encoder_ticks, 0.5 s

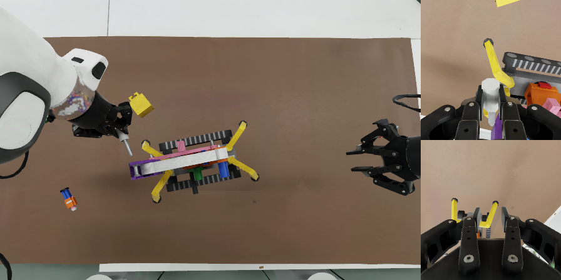R joints -3 -15 1 -123 21 105 69, 470 -330 262, -3 33 -94, -97 -24 -6, 35. L joints -4 10 -17 -96 -6 99 -39, 546 222 218, -20 -10 -98, 39 -92 2, 20. Camera 462 0 748, 11 0 -99, 0 -100 0
2015,1879,2058,651,2288,3240,2831,35,1998,2160,1854,950,1983,3169,1605,20

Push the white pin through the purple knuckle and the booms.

2015,1879,2058,651,2288,3240,2831,35,1936,2280,1826,1171,2029,3032,1646,0
